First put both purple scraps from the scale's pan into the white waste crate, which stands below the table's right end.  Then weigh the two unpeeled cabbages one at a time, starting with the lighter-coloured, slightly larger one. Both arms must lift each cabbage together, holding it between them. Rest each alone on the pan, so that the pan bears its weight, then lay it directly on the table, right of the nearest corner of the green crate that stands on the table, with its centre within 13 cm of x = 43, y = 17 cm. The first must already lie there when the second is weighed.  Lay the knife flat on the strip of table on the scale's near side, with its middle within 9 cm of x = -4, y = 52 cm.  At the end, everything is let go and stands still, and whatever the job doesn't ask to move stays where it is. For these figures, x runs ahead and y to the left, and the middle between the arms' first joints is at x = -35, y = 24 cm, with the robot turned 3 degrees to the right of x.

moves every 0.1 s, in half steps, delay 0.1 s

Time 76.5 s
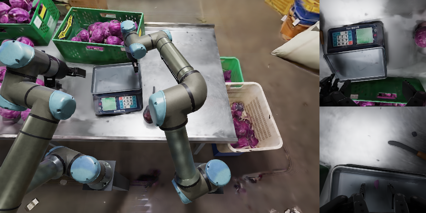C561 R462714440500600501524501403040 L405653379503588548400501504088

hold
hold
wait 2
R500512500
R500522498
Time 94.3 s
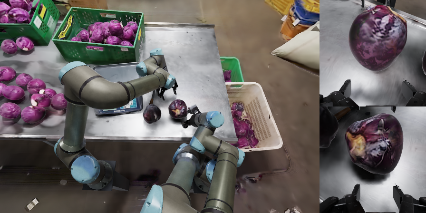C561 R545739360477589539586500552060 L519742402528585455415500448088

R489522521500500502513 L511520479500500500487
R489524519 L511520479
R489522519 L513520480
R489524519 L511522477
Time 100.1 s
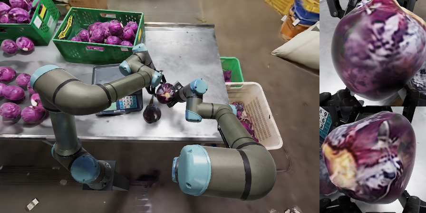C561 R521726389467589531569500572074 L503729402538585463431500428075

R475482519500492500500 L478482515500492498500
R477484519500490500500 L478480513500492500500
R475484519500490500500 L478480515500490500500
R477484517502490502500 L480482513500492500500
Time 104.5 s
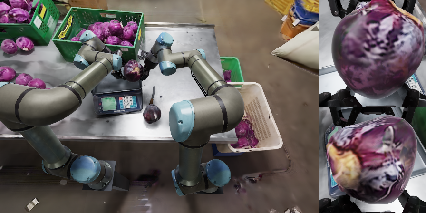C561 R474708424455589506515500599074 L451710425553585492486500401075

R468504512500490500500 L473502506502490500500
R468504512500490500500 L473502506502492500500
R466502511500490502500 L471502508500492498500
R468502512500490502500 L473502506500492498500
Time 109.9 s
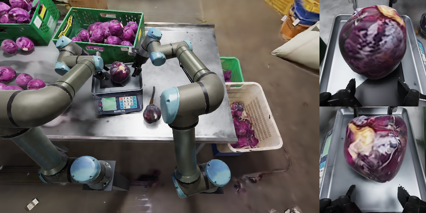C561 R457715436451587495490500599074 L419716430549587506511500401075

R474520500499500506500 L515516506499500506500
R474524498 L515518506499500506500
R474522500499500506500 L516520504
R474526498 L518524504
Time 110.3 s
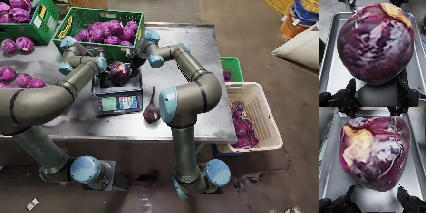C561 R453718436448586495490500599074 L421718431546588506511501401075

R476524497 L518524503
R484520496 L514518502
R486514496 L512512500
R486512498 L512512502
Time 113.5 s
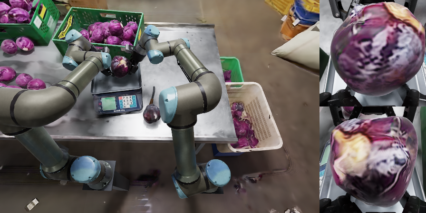C561 R453710438448585495490500599074 L430710433546589505511500401075

R529492510 L531492512
R529492512 L530494514
R529492512 L532496515
R529492512 L532496515
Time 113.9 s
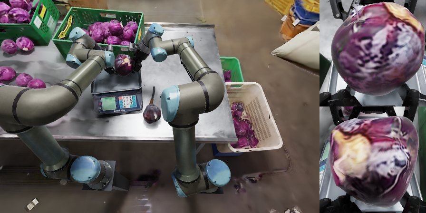C561 R458709440448585494490500599074 L436709435546589505511500401075

R529492510 L533494513
R529492510 L533494513
R529492512 L532494515
R529494512 L532496515
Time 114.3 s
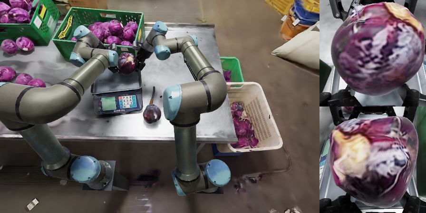C561 R463708441448585494490500599074 L441708437546589505511500401075

R529494512 L530498514
R529496512 L532498515
R528496514 L532498517
R528498514 L532500517
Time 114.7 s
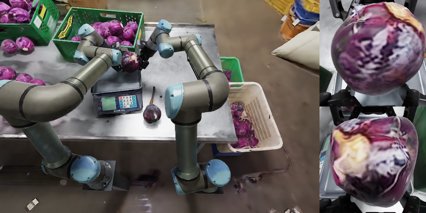C561 R469707444448585494490500599074 L446707439546589505511500401075

R528502514 L532502517
R528504514 L530502516
R528504516 L530502518
R528506516 L530504518
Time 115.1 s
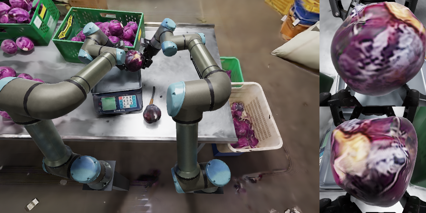C561 R474707446447585495490500599074 L451707442546589505511500401075

R528506516 L530504518
R528508516 L530506518
R528510518 L530506518
R526510518 L529508520
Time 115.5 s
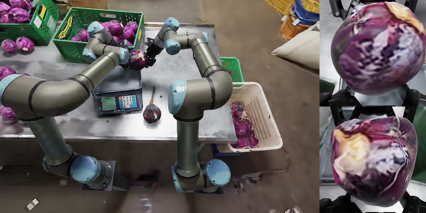C561 R479708449447585495490500599074 L456708445546589505511500401075

R526512518 L527508520
R526512518 L527510520
R526512518 L528510518
R526512518 L527510520
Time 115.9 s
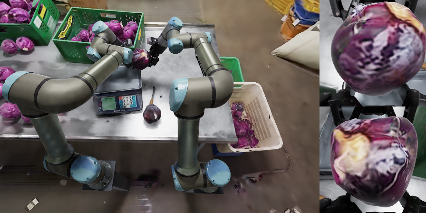C561 R483709452447585495490500599074 L461710448546589505511500401075

R526514518 L527512520
R524516517 L527512520
R524516517 L525512520
R524516519 L525512520
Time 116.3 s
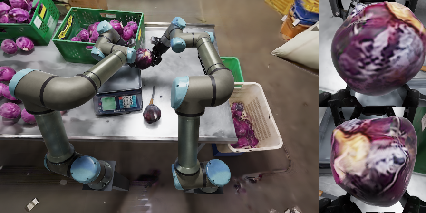C561 R488711455447585495490500599074 L465712451546589505511500401075

R524516519 L525514522
R524518519 L525514520
R524518519 L525514520
R524518517 L525514520
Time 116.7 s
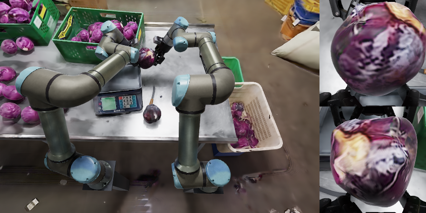C561 R492713459447585495490500599074 L470714454546589505511500401075

R524516519 L525516522
R524518517 L525516522
R522518519 L525516520
R524518517 L525514520
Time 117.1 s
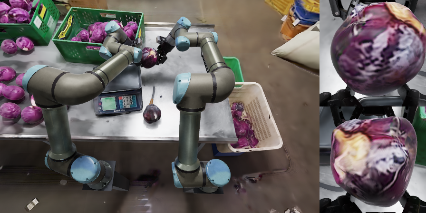C561 R496716462447585495490500599074 L474717458546589505511500401075

R524518519 L525514520
R524518517 L525514520
R524518519 L524514519
R524518517 L525514522
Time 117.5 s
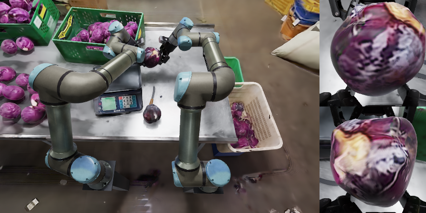C561 R500718466447585495490500599074 L478719461546589505511500401075

R524518519 L525516522
R524520517 L525516520
R522518519 L525516520
R524518517 L525514520
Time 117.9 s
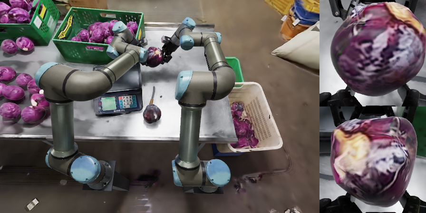C561 R504721469447585495490500599074 L482722464546589505511500401075

R524518517 L525516520
R524520517 L525516520
R522520517 L524514519
R524518519 L525514522
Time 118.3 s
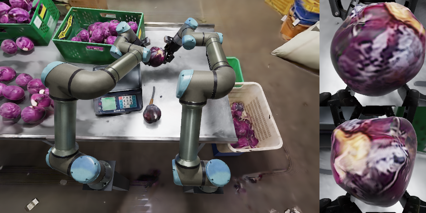C561 R508723472447585495490500599074 L486724468546589505511500401075

R524518517 L525514520
R524518517 L525516520
R522520517 L524516517
R524520517 L525516520
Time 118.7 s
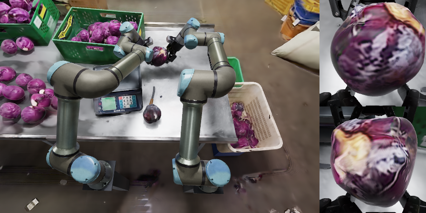C561 R512726476447585495490500599074 L490727471546589505511500401075

R524518517 L525516520
R524518517 L525516520
R522518517 L524516519
R522520517 L524516519
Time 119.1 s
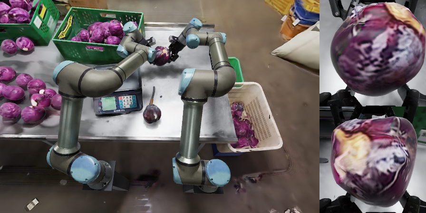C561 R516728479447585495490500599074 L494729475546589505511500401075

R524520517 L525516520
R524520517 L525516520
R524520517 L526514518
R522520517 L524516517
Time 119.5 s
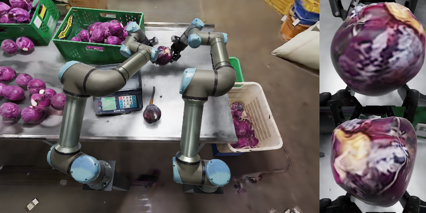C561 R520731482447585495490500599074 L498732478546589505511500401075

R522520517 L525516520
R524518517 L525516520
R524518517 L525516520
R522518515 L524516517
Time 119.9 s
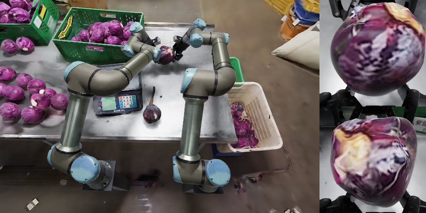C561 R524734486447585495490500599074 L502734481546589505511500401075

R522520515 L524516517
R522520515 L524516517
R524520517 L525516520
R524520517 L525516520
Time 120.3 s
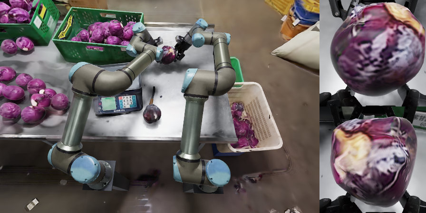C561 R528736489447585495490500599074 L506737485546589505511500401075

R522522517 L524518517
R520524515 L522520517
R520526515 L522522515
R519528511 L520526515
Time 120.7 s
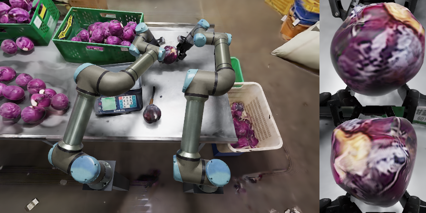C561 R532739492447585495490500599074 L509740488546589505511500401075

R515532510 L516530512
R513534508 L515530510
R507536505 L511530506
R506536501 L508532503
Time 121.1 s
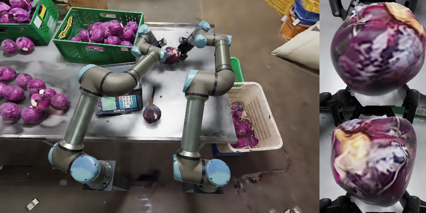C561 R534744494447585495490500599074 L512745490546589505511500401075

R502538500 L506534503
R502534498 L504530501
R502528498 L504524501
R502522498 L504516501
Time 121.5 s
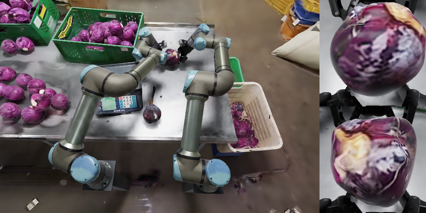C561 R535749495447585495490500599074 L512750490546589505511500401075

R500522498 L504518501
R502518498 L500514500
R505516497 L498512500
R508512497 L494508497
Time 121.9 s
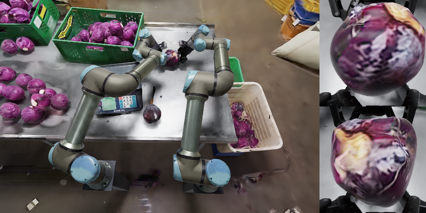C561 R535751495447585495490500599074 L512752490546589505511501401075

R510508497 L492504497
R516500498 L486498498
R522496501 L482486499
R526488502 L478482499
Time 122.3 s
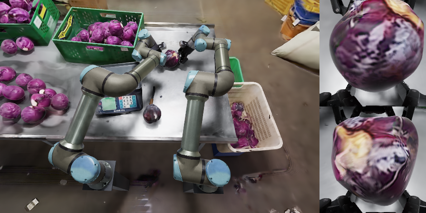C561 R536751495447585495490500599074 L511752490546589505511500401075

R528484502 L478478497
R528484502 L478478497
R528482502 L478476497
R528480504 L476476497
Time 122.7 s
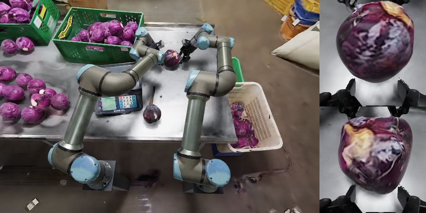C561 R540747495447585495490500599074 L507748490546589505511501401075

R528484502 L478476497
R528480504 L478478497
R528486500 L478478497
R528484502 L478478497
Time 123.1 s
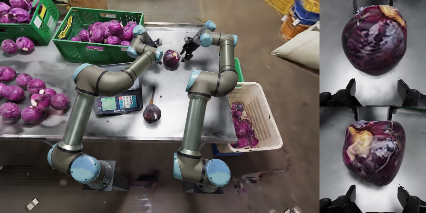C561 R544743496447585495490500599074 L503744489546589505511501401075

R520492501 L484486498
R510500499 L494494499
R504508499
R504506499
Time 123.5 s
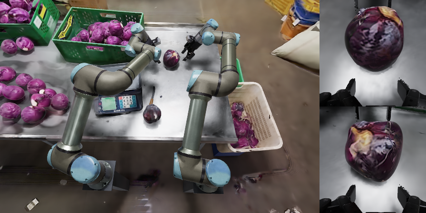C561 R547741496447585495490500599074 L501741489546589505511501401075

R506504501
R504506499
R504502501
R502504498
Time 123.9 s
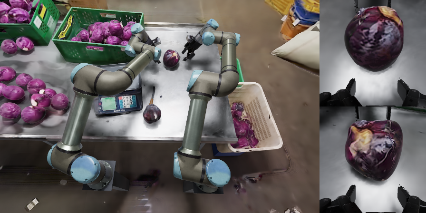C561 R547741496447585494490500599074 L501741489546589505511500401075

hold
hold
hold
hold
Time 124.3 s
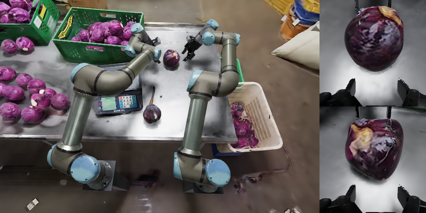C561 R547742496447585494490500599074 L501741489546589505511500401075

R501494494
R502480474
R504464446
R503454424
R501458419500500498500
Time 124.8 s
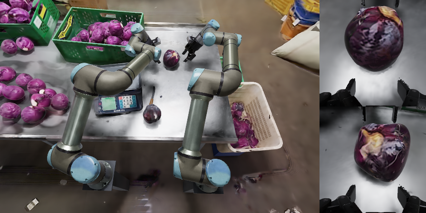C561 R548738490447585494490501599074 L501741489546589505511500401075

R500470439
R500484470
R501494494
hold
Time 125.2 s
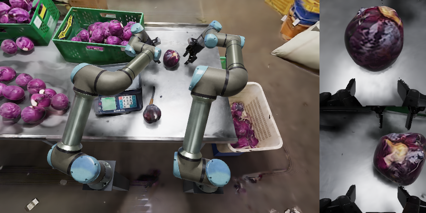C561 R548734480448585494490501599074 L501741489546589505511500401075

hold
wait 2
R497498493
R487492476500496500500
R473484450500490500500
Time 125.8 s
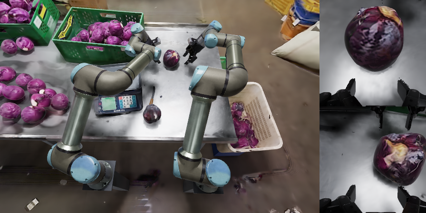C561 R548734480448585494490501599074 L501741489546589505511500401075

R459476421500484500500
R446474395500482498500
R440474368500480498500
R435476347500478500500
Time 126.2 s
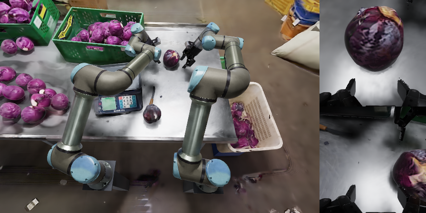C561 R540730465449585489481501598074 L501741489546589505511500401075

R433480329500474500500
R433484317500474500500
R436494309502474500500
R442502308500476502500
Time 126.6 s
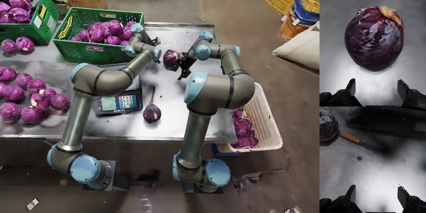C561 R529727434451585481466501594074 L501741489546589505511500401075

R449508315500476502500
R459512333500478500500
R468514358502482500500
R475514389500486500500
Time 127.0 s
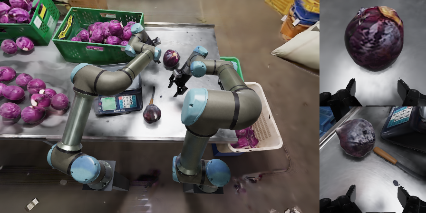C561 R520728402454585475453501588074 L501741489546589505511500401075

R483508431500492502500
R492504469
R497500492
hold
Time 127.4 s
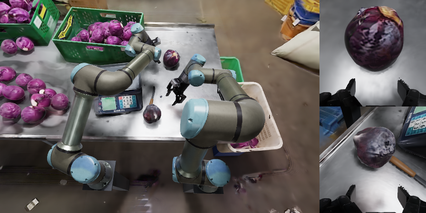C561 R518730390455585472449500586074 L501741489546589505511500401075

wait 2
L501498496
L504488486500500502500
L512474471500498502500
L519454454500496502500
L523444437500494502500
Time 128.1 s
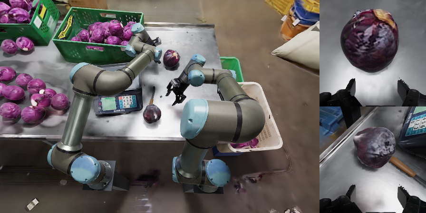C561 R517729390454585473449500586074 L502739486545589505511500401075

L523432420499492504500
L524426404499490504500
L520422388499490504500
L514422373500490502500
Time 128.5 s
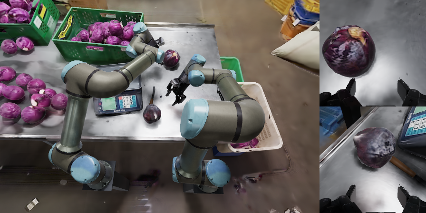C561 R517729390454585473449500586074 L506728471542590507517500401075

L506424359500488502500
L496430346500486502500
L485438334500486502500
L474448329502486502500
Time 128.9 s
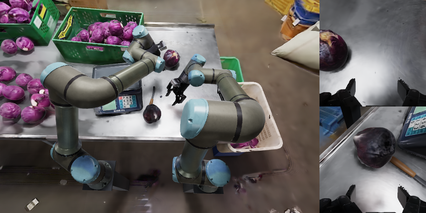C561 R517729390454585473449500586074 L507715445540591510524500403075

L462460325502486500500
L450472323502486500500
L439486328500486500500
L431502333502486500500
